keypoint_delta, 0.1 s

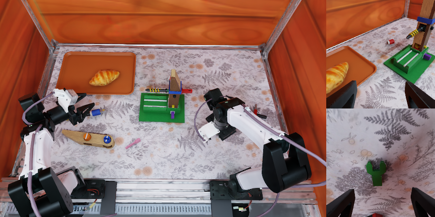R 263 885 385, 19 97 16, -53 -3 84, 65. L -262 745 433, 72 24 65, 67 1 -74, 51. Camera 957, 2 88 48, 100 -3 0

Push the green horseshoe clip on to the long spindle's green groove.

R503500497508498493503502500 L500500500503500497497499504
